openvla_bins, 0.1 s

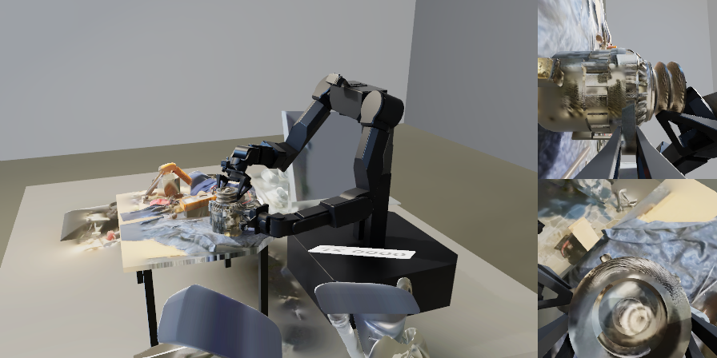R -150 59 1792, -33 92 -23, -85 -18 49, 86. L -89 123 1751, -72 -23 65, 4 -96 -29, 13. Camera 827, 0 -94 -34

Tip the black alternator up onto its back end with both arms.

127 128 127 128 128 128 168 127 129 127 130 129 127 0
